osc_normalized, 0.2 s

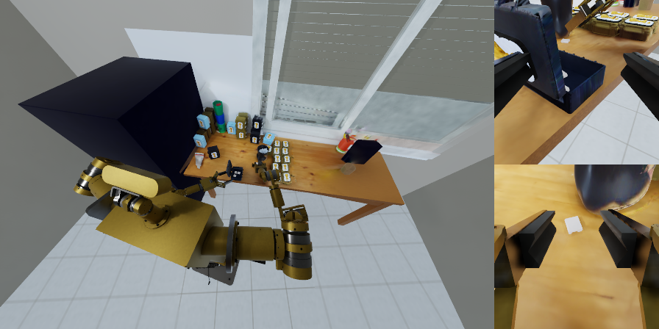R 642 -178 55, 73 25 -64, 33 -94 1, 42. L 425 2 87, 74 -63 -22, -65 -76 0, 80. Camera -88 -302 1031, 57 17 -80, 30 -95 0

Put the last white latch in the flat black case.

[0.017, 0.016, -0.041, 0.000, 0.000, 0.000, 0.15, 0.000, 0.000, 0.000, 0.000, 0.000, 0.000, -0.79]
